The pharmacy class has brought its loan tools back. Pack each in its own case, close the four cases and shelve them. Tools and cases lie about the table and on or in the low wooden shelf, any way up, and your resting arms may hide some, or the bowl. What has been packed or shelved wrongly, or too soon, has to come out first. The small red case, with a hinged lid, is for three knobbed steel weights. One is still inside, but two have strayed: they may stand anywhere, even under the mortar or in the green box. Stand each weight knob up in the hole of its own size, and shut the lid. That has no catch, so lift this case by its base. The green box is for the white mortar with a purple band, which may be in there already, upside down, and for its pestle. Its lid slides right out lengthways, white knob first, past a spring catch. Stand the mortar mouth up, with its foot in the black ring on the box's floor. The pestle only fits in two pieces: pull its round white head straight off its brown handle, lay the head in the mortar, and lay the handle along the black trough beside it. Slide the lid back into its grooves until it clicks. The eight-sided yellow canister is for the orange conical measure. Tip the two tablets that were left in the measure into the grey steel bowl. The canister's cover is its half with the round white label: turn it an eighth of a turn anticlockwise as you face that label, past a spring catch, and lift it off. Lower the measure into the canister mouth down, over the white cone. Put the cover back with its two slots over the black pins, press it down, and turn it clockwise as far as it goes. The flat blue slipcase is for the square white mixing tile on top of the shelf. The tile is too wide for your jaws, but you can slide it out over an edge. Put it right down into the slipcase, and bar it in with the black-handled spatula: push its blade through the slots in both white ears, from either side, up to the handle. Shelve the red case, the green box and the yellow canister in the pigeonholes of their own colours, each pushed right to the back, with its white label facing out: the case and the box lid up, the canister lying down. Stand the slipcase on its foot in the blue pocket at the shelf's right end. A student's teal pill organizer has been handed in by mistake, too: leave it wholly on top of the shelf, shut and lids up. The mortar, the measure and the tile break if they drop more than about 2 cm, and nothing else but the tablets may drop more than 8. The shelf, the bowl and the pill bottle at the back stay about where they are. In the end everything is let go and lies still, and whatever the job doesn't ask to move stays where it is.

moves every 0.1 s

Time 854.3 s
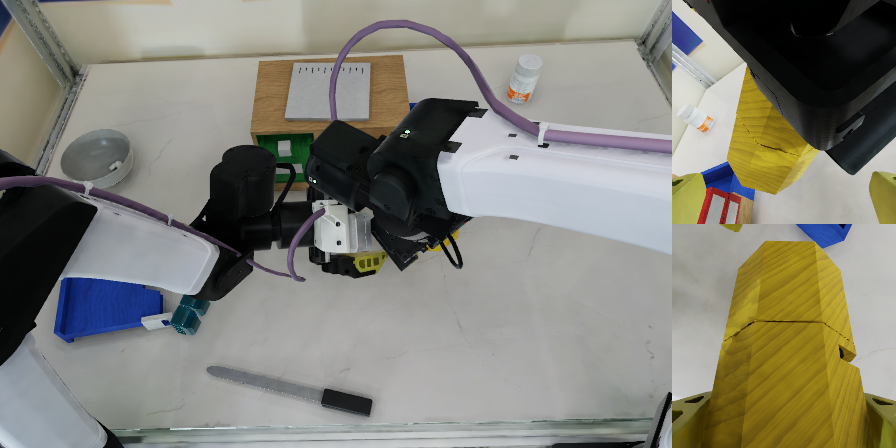C557 R524627332527586544577454543064 L510628336594527521503557418082

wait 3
L491499491501503500500
L482498482502505501500
L473497479502505501500
L469495482502505501500
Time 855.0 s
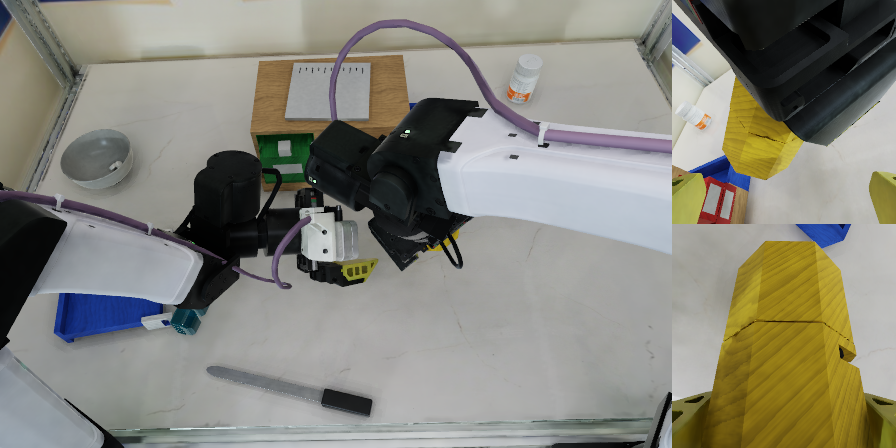C557 R524627332527586544577453543064 L505627332594527521502557418082

L464495492500501503500
L460496497497498505500
L467499497496498505500
L465504495494495509500
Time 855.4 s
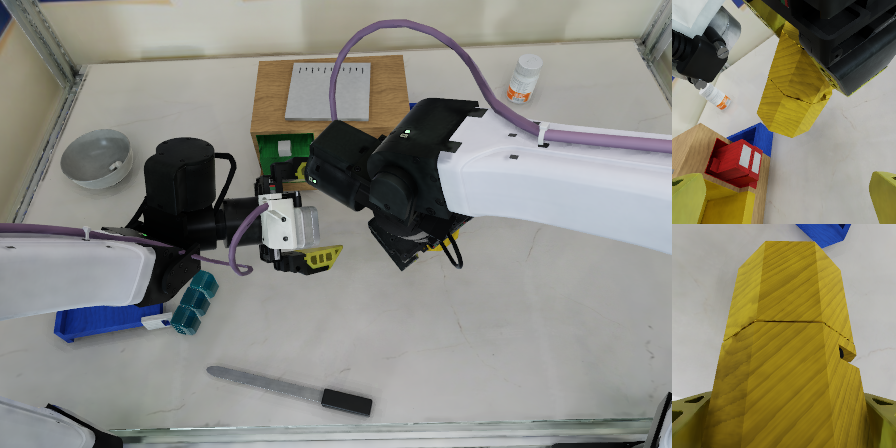C557 R524627332527586544577453543064 L495622335592529528506558419082

L463510494491492513500
L456510496489489516460
L452510499489486518460
L451510502488486520476
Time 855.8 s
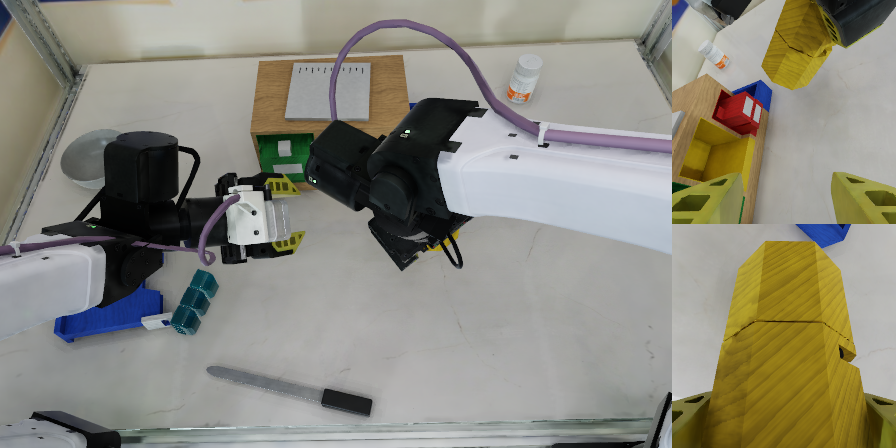C557 R524627332527586544577453543064 L481622335583543536510551415043

L451508502488487521500
R493500498504503498490 L450507502487488521500
R486500496509507495490 L449508499486489521500
R488500496509506495490 L463509496488494516500
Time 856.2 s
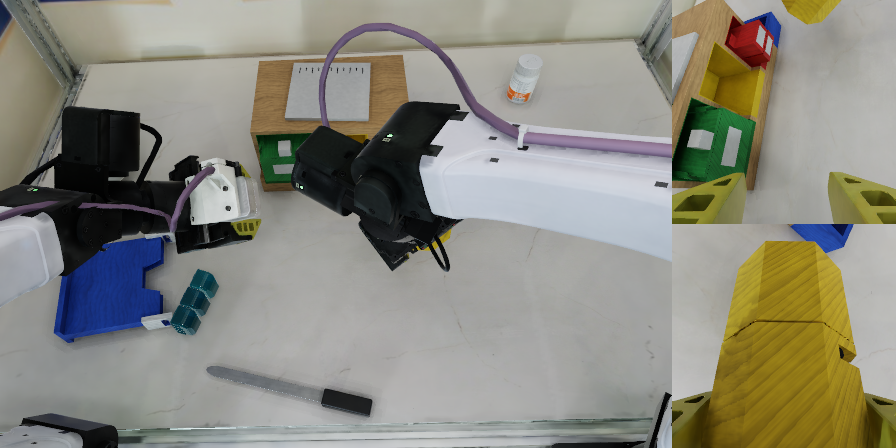C557 R522627333528584546578452541064 L468621338569559542514546412040

R485501502514507494490 L463508494488495516500
R486498510518508493490 L461506495487495516500
R489496512517507494490 L467504497489496513500
R485497512519505494490 L465505497487496514500
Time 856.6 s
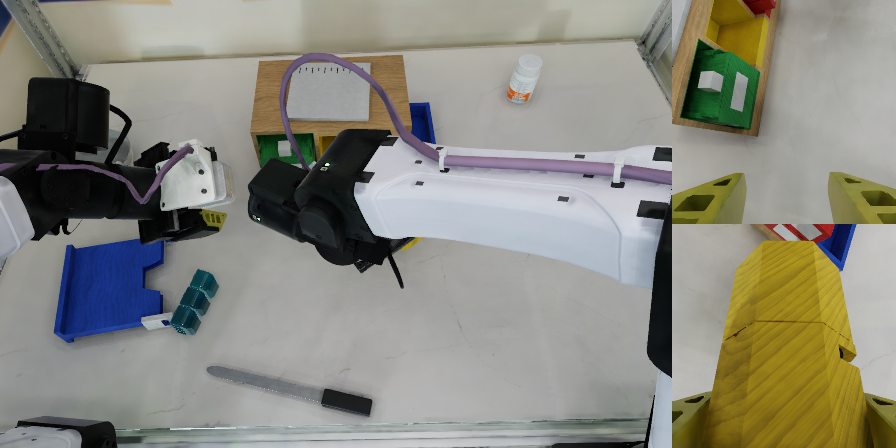C557 R514629334535576555577443530064 L457620339555572542516540410040

R484496512521505493490 L461510495483497515500
R487495512518504494490 L467509496485498512500
R485496510520502494490 L464508495484498512500
R485495508521502493490 L462508492482499513500
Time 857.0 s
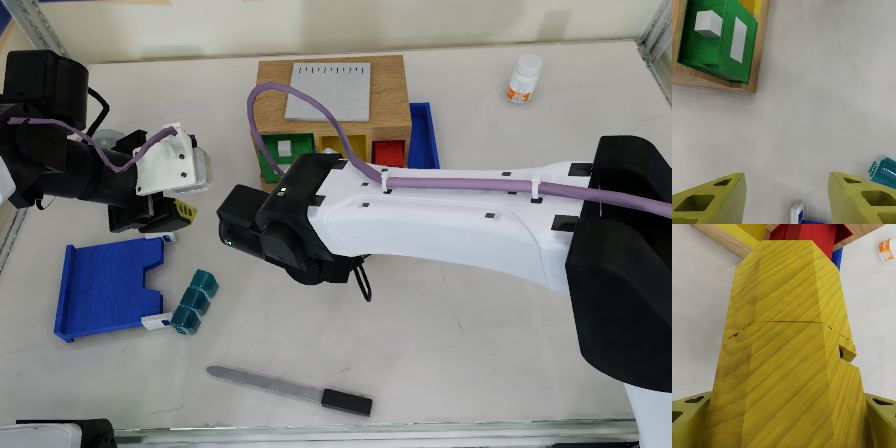C557 R508630337538567564576438520064 L448619340545581537517533407040

R487493508519501494490 L467507493484499511500
R483495507520500495490 L464507494483499511500
R483495507521499495490 L462507491480500511500
R486493507519499495490 L468507492482500509500
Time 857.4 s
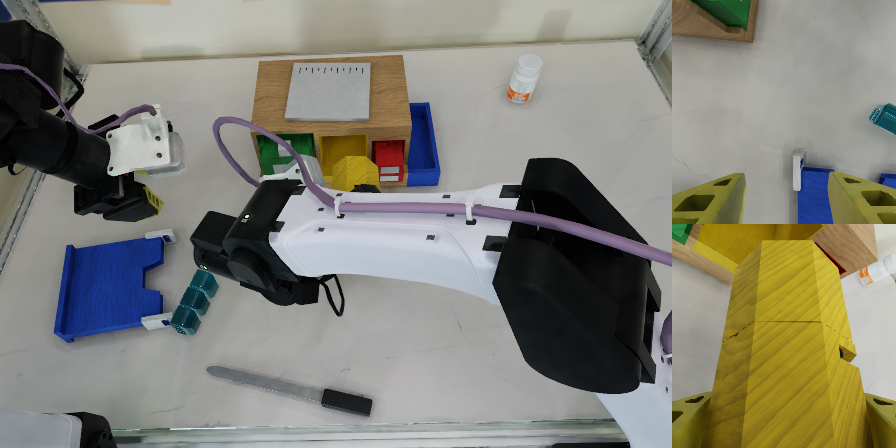C557 R500630340540553575574433507064 L435618343532591528519522404040

R489501507516498495490 L469507492482501508500
R493505508513498495490 L473507488482502506500
R495504508510498497490 L478506490485502504500
R496509509508499498490 L482507489487502503500
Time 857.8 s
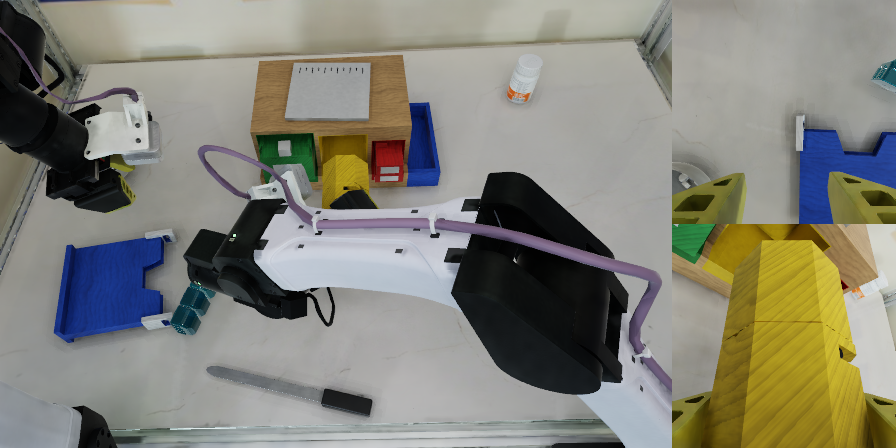C557 R498633342540545580572431503064 L427618344524595519520514403040

R497510510506499498490 L487507488488502502500
R500513511505499497490 L488506491489502501500
R501511508504499496490 L491506492490502501500
R503508510504499496490 L491506492490502500500
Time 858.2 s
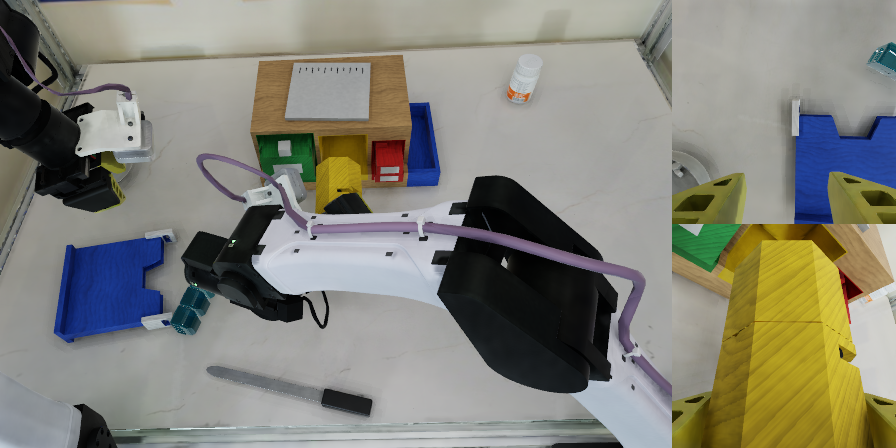C557 R495635343538545581573432503064 L424618344522597514520510403040

R506507511504500496490 L492506492491502500500
R507507513503500495490 L490506493491502500500
R508507510503500495490 L492507492491502500500
R508508510503500495490 L495507492492502499500
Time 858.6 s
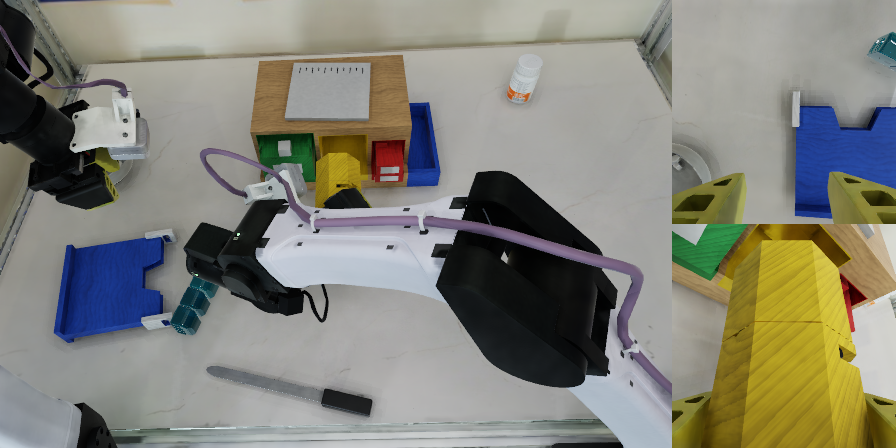C557 R495636345538545581574432503064 L422618344520597512520508402040

R508508510503500495490 L497507492493502499500
R507508510503500495490 L498507492493502499500
R508507509503501495490 L498507492493502499500
R508506507503501495490 L498507492493502498500
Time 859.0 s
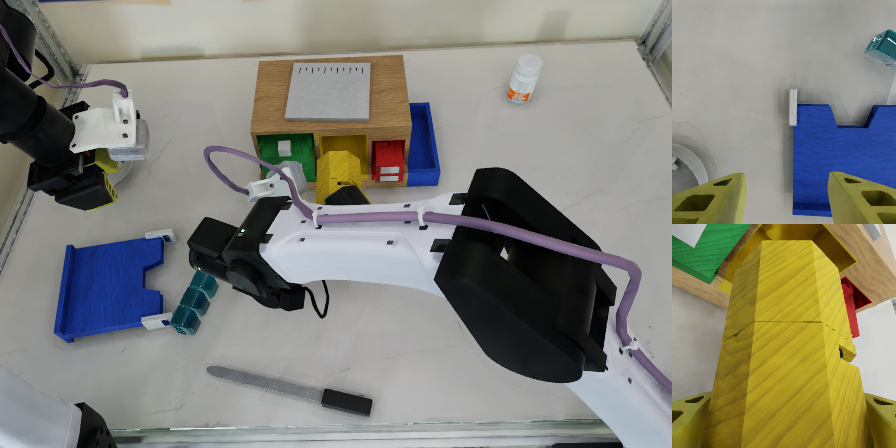C557 R495637347538545581573432503064 L422618344520597511520507402040

R507505505503500495490 L499506493495502498500
R506503504504500496490 L499503495496501499500
R506502504504500496490 L501500497
R507502503504500496490
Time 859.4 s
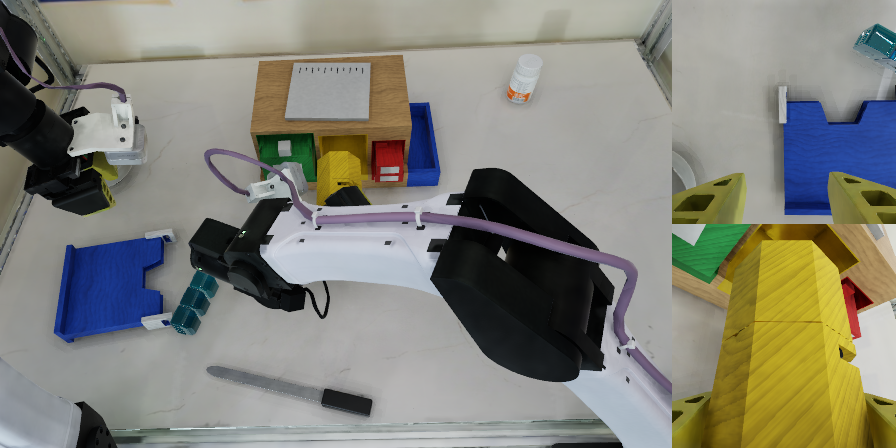C557 R496637347539544581573432502064 L421619342521598506519502402040

R507502503503500496490
R505501502502501498490
R502500502
hold
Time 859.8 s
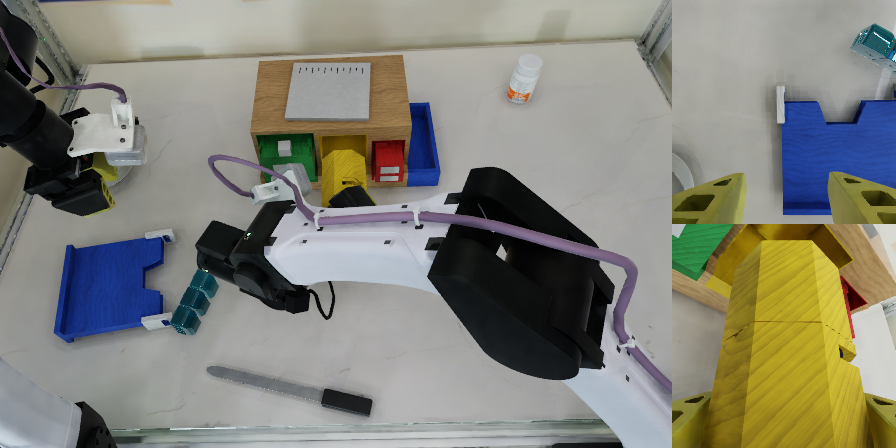C557 R497638348540541582571429501064 L421619342521598505519501402040

hold
hold
hold
hold
R499499503
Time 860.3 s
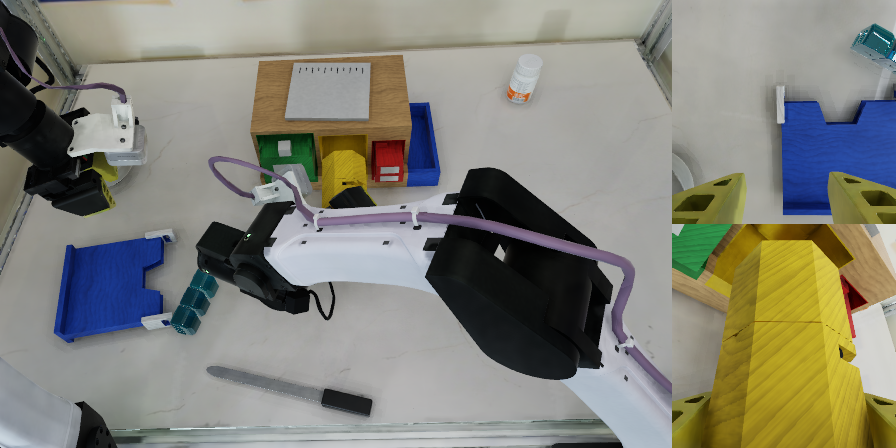C557 R498638348540540582570429500064 L421619342521598505519501402040

R498498506501500500490
R498498509
R497497508
R497497509
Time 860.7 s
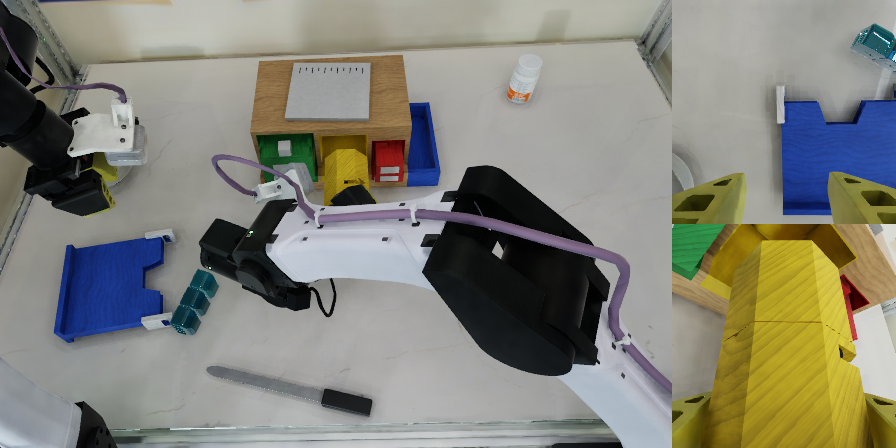C557 R498639350541540582570429499064 L421619342521598505519501402040

R496497510
R495497510
R496498511
R496498511
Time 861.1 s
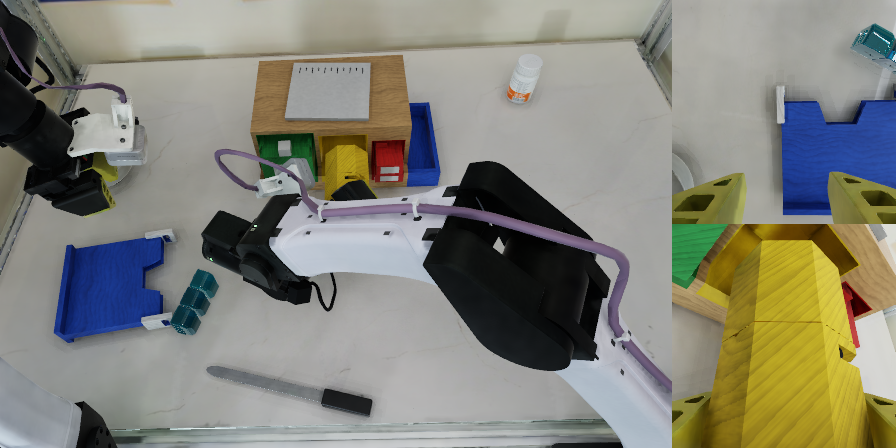C557 R498639352541540582570429499064 L421619342521598505519501402040

R495498510501499501490
R495497507
R495497505
R495497503
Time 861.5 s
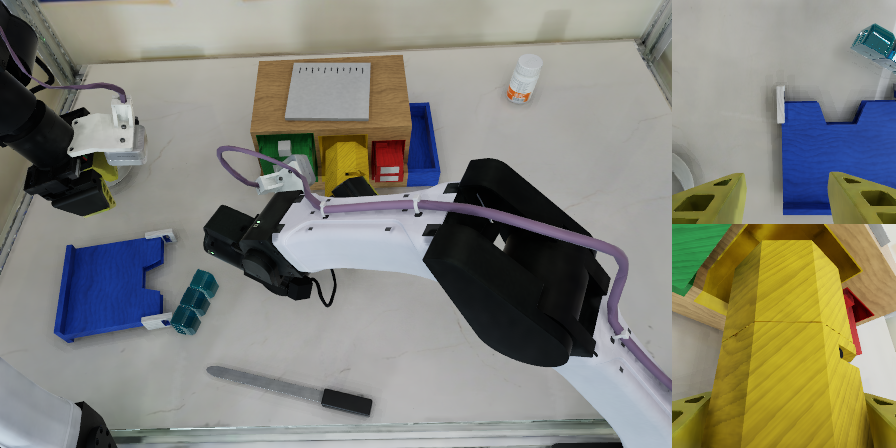C557 R498639353541539582570429499064 L421619342521598505519501402040

R495497503
R495497503
R496497502
R497498502
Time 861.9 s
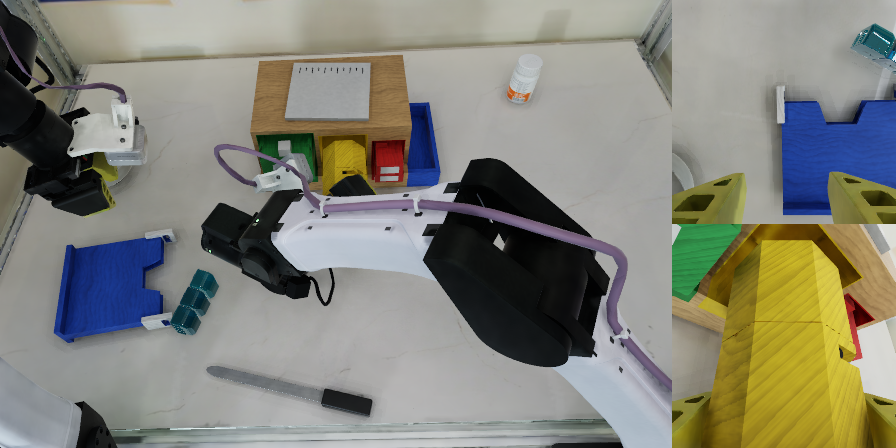C557 R498639354541539582570429499064 L421619342521598505519501402040

hold
hold
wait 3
R501500502
R500500505
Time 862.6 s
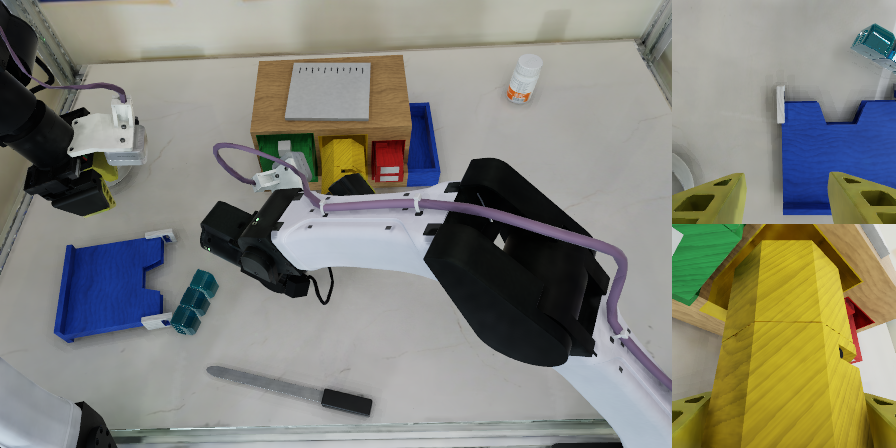C557 R497639354541539583570429499064 L421619342521598505519501402040

R500500507
R499500509
R499500509
R499501509
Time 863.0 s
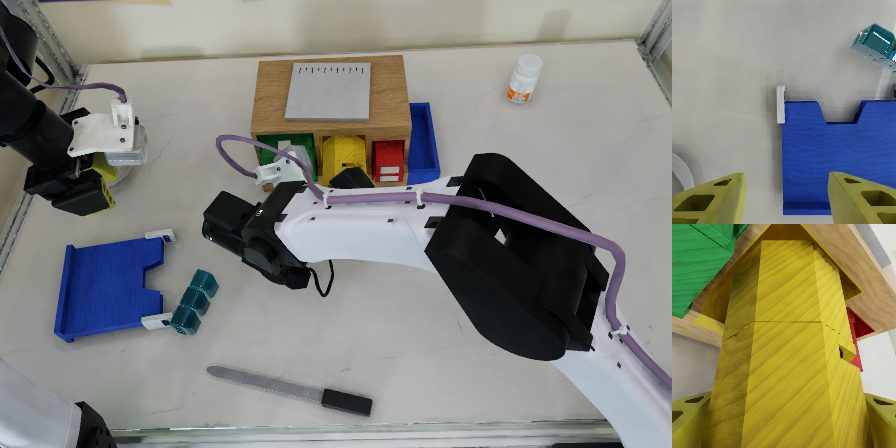C557 R498638357541539582570429499064 L421619342521598505519501402040

R498501508
R498501508
R498501508
R498500507
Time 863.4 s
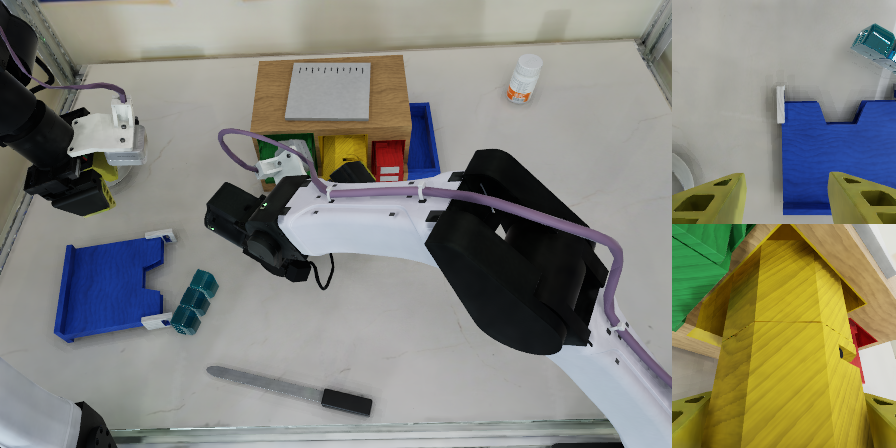C557 R498639360541539582570428499064 L421619342521598505519501402040

R498500508
R497501508
R497501508
R497502508
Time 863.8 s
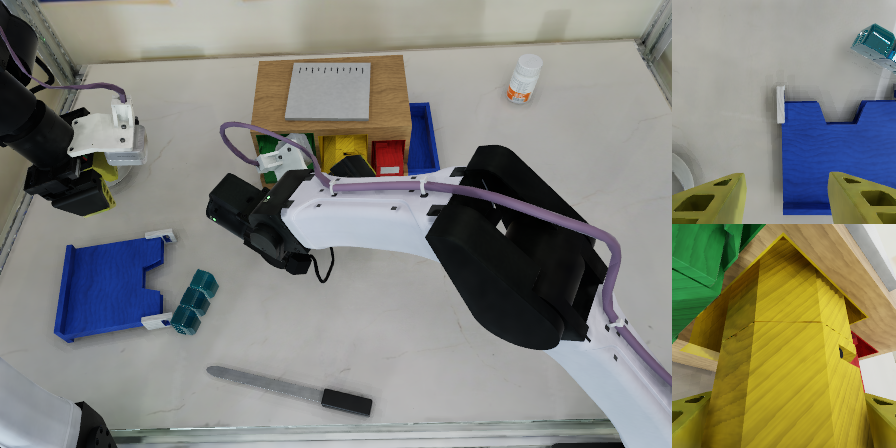C557 R498638362541539582569428499064 L421619342521598505519501402040

R497501508
R496501507
R496501508
R496502508
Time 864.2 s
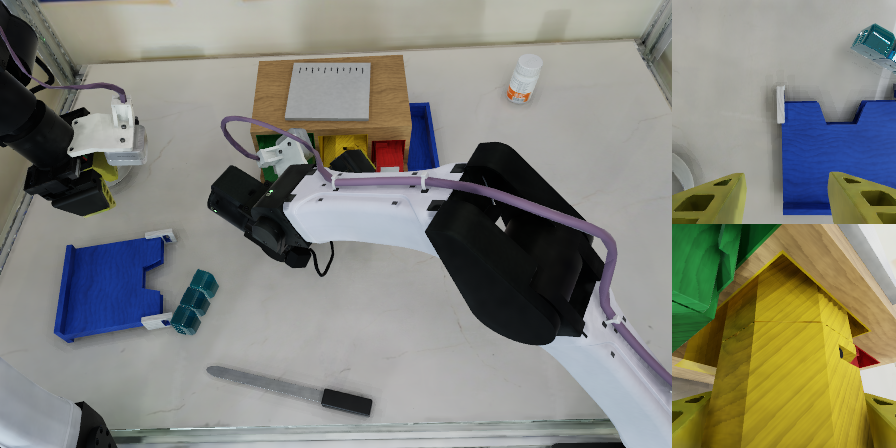C557 R498638365542538582569428499064 L421619342521598505519501402040

R497502508
R497502508
R496502509
R496502508
